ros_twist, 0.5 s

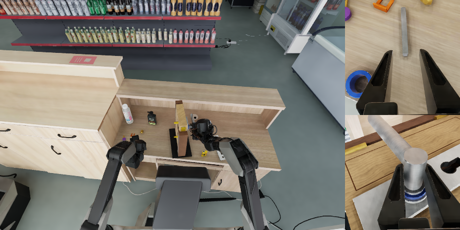R 519 -101 235, 81 30 -50, -51 -5 -86, 20. L 506 259 43, 82 26 -51, 29 -96 -1, 28. Camera -59 5 1013, 65 1 -76, 1 -100 0

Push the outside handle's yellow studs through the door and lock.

right_twist: {linear: {x: 0.001, y: -0.003, z: 0.002}, angular: {x: 0.00, y: 0.00, z: -0.01}}
right_gripper: {position: 0.035}
left_twist: {linear: {x: 0.003, y: -0.002, z: -0.001}, angular: {x: 0.02, y: 0.00, z: 0.04}}
left_gripper: {position: 0.028}
